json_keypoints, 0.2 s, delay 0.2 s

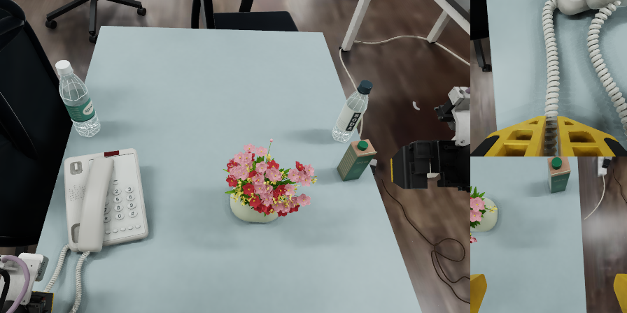R 275 -362 323, 47 -2 -88, -4 -100 0, 94. L 188 295 40, 56 -8 -83, -13 -99 1, 6. Camera 5 -8 737, 59 -10 -81, -6 -100 7
{"right": {"points": [218.6, -359.3, 429.0, 277.4, -304.6, 323.1, 272.7, -418.5, 323.0]}, "left": {"points": [121.0, 304.5, 138.8, 186.1, 281.6, 39.8, 189.6, 307.7, 39.5]}}

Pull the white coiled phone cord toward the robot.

{"right": {"points": [218.6, -359.3, 429.1, 277.5, -304.5, 323.3, 272.8, -418.4, 323.2]}, "left": {"points": [120.1, 304.5, 136.9, 183.4, 271.6, 37.5, 189.9, 319.5, 37.5]}}
